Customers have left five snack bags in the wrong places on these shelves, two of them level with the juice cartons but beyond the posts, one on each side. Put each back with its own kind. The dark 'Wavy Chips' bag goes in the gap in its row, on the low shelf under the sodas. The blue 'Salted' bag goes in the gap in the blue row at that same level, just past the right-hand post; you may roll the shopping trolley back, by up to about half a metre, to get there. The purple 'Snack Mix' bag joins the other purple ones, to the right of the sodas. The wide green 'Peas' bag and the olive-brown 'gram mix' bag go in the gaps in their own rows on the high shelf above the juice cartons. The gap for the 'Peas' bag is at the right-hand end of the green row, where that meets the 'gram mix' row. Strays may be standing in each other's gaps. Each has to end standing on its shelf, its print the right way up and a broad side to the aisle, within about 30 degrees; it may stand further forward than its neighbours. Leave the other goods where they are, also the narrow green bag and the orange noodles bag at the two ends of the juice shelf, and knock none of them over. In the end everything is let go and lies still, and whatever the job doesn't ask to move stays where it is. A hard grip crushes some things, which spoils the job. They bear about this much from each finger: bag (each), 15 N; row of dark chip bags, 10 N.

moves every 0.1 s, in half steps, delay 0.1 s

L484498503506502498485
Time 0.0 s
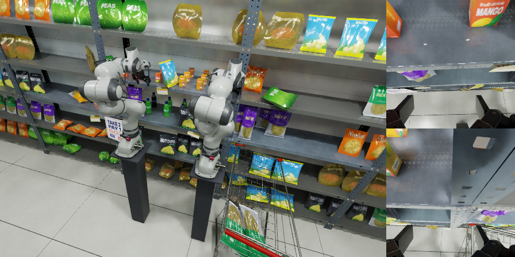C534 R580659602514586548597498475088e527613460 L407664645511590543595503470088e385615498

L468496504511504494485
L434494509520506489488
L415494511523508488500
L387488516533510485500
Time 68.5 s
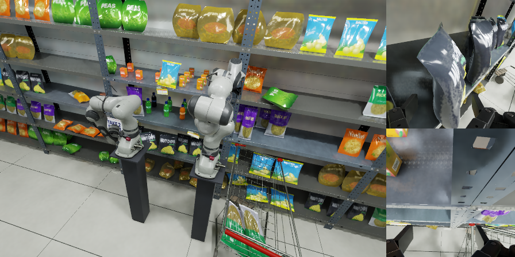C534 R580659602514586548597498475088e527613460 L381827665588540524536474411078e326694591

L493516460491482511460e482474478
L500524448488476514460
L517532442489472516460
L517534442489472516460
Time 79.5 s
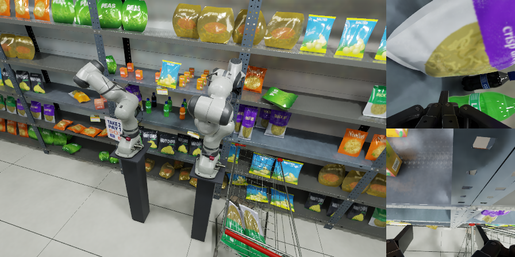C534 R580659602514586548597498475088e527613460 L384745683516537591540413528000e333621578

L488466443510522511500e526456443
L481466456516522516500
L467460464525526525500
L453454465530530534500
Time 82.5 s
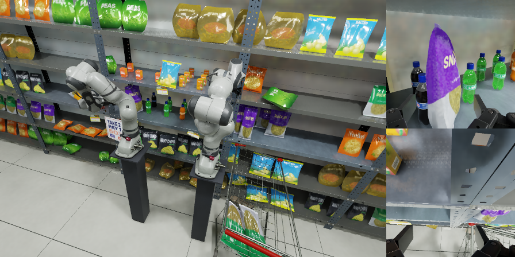C534 R581659600513587548597498477088e527615458 L346714672573514567568499426083e335614554

R540528415499478496500
R553542398499472496476
R562548393498466494476
R570560397496460493478
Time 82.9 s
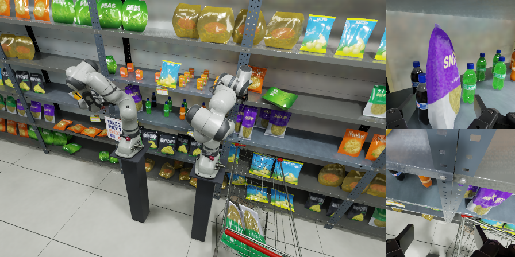C534 R590666582507587549600495495081e525627450 L346714672573514567568499426083e335614554

R575564406494456489489
R581576425494454487500
R586584436493452485500
R589596456490452482500
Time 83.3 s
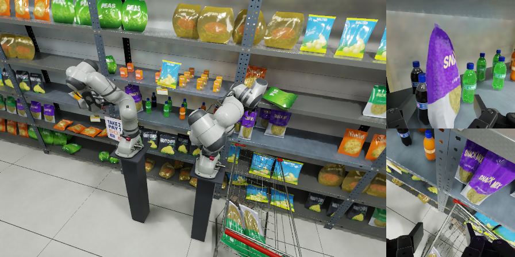C534 R606680564499589546595487527064e526633447 L346714672573514567568499426083e335614554

R588600473491454480500
R584608494493458477500e590468506
R582612499494462477500e594470511
R577614511496466474500
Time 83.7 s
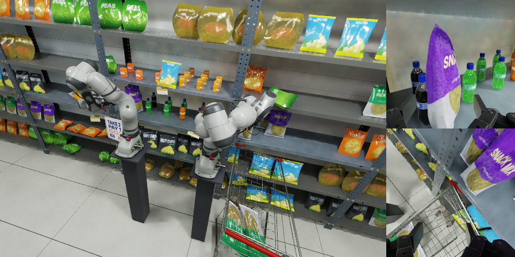C534 R623701559499592540578476558064e540626449 L346714672573514567568499426083e335614554

R576618513496468474500
R571620519498474473500
R568622522500478475500
R561614520505482475500
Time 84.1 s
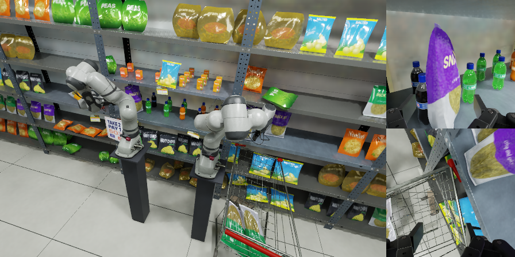C534 R637725561507592538558465573064e560620455 L346714672573514567568499426083e335614554

R554610518505484477500
R544592513505490482500
R537578511505494484500
R528552510504496488500e551550496
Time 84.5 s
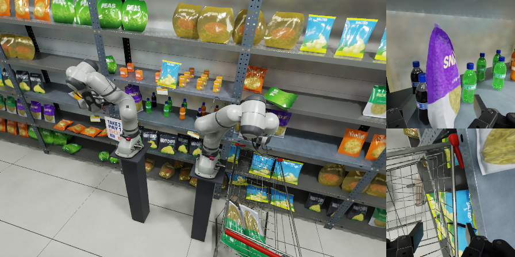C534 R646745565516589542545455578064e582621463 L346714672573514567568499426083e335614554

R518540505503498491500e532554481
R513530502502498493500
R513526502502498493500
R508516504
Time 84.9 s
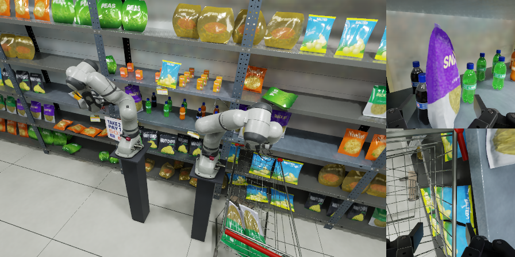C534 R650753566521587544540451577064e589630462 L346714672573514567568499426083e335614554

R505506503
hold
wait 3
R505514509
R510530518
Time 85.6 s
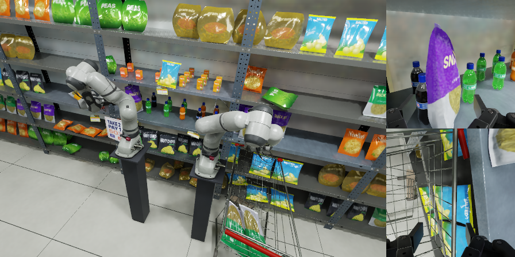C534 R651755566522587545539450577064e591634461 L346714672573514567568499426083e335614554

R514554531
R519566538
R521568537
R522566535
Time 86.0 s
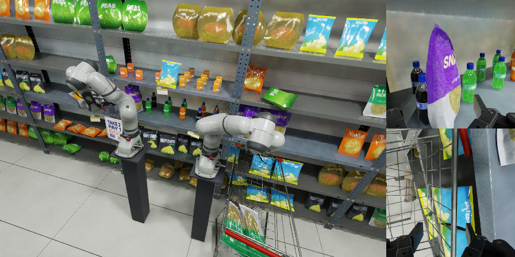C534 R653765572522587545539450577064e598645462 L346714672573514567568499426083e335614554

R519562532
R517560532
R514548525
R513538519
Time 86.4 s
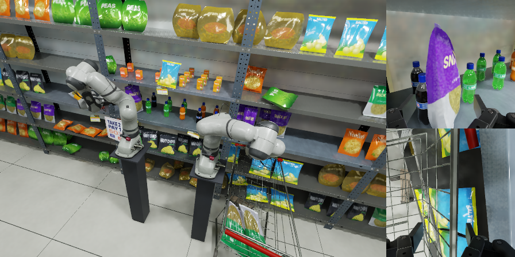C534 R657777578522587545539450577064e604658464 L346714672573514567568499426083e335614554

R509528514
R506528513
R503518503498502501500
R500508494
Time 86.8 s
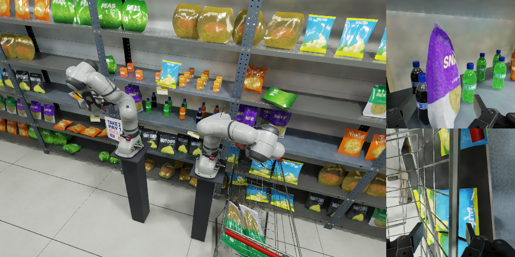C534 R658782581522587545539450577064e607663466 L346714672573514567568499426083e335614554

R498500486496500501500
R494500483
R491502480495500504500
R490502476493500504500
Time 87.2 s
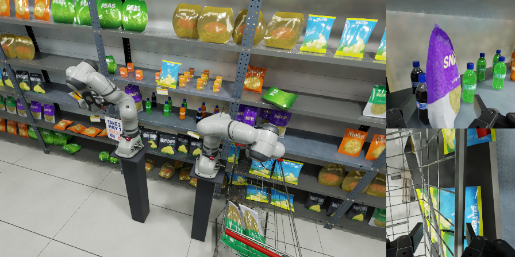C534 R658783578521588543540452578064e607662466 L346714672573514567568499426083e335614554

R490502470491498505500
R490502463491500505500e489478491
R489504453489500506500e485478486
R487506447489500506500
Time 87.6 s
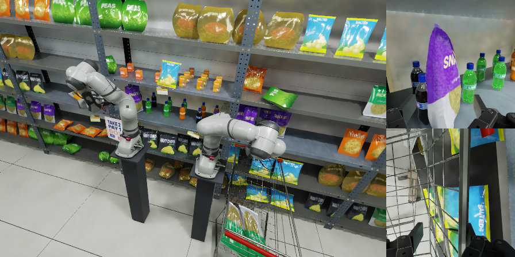C534 R657782573519590539541457580064e606657466 L346714672573514567568499426083e335614554

R483506440487500506500
R482506439485500507500
R481506437484500507500
R481506437484500509500
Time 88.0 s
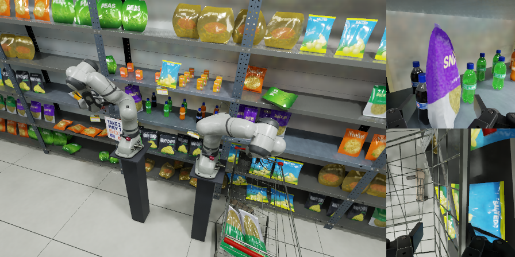C534 R655782563515594532543465583064e603651464 L346714672573514567568499426083e335614554

R482508432484500509500
R479508429484498509500
R478508427485500507500
R479508429487500506500
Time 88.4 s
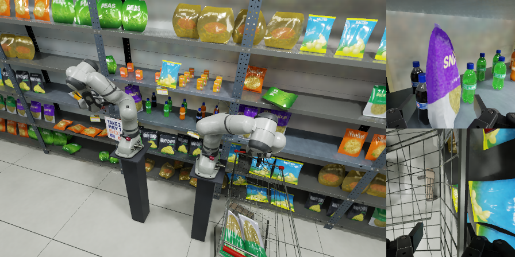C534 R652782551511597523544475586064e599644464 L346714672573514567568499426083e335614554

R480508431493500504500
R480506433
R480506433e460494467
R482504432e458494467
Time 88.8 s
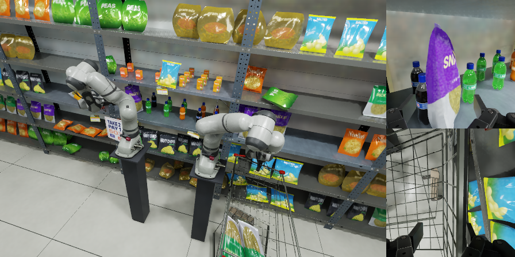C534 R649782539509598519545479587064e594639460 L346714672573514567568499426083e335614554

R482504432
R483504434
R483504434
R483504436
